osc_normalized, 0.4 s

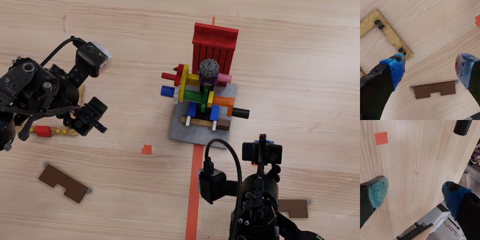R 265 -115 111, 67 -16 -72, 74 9 67, 55. L 328 200 129, 23 -16 -96, -57 -82 0, 50. Camera 45 9 909, 33 3 -94, 9 -100 0

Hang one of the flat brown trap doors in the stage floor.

[-0.239, -0.269, -0.190, -0.083, 0.685, -0.023, -0.20, -0.120, 0.469, -0.251, -0.006, 0.003, 0.163, -0.09]
